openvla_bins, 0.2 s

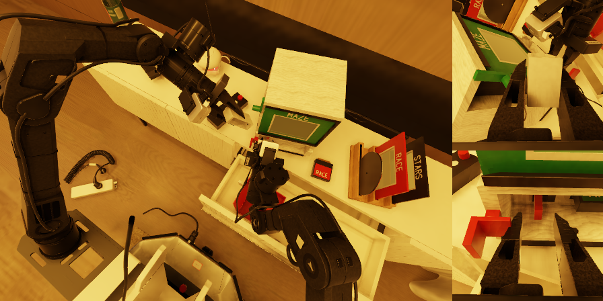R 126 -20 648, 25 -76 60, 97 24 -10, 26. L 23 -78 488, 77 56 30, -62 57 54, 22. Camera 919, 0 -38 -92

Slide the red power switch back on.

132 120 135 133 129 128 63 128 128 128 128 128 128 0
